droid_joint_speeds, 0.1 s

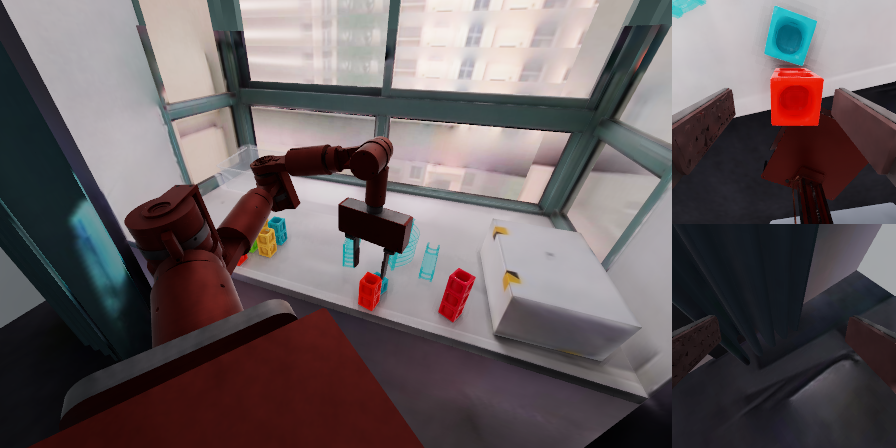R joints 113 -77 -85 -78 17 53 -9, 613 -404 -99, 76 1 -65, 1 -100 0, 94. L joints -6 38 -10 -107 -97 103 -82, 418 441 119, 1 0 -100, 42 -91 1, 70. Torso joints 480. Base. Head 58 33. Camera 78 45 589, 43 71 -55, 86 -52 0

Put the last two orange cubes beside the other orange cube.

[0.00, 0.00, 0.00, 0.00, 0.00, 0.00, 0.00, 0.00, 0.01, 0.02, 0.00, -0.03, 0.00, -0.01, -0.04, 0.26, 0.000, 0.000, 0.000, 0.00, 0.00, 0.00]
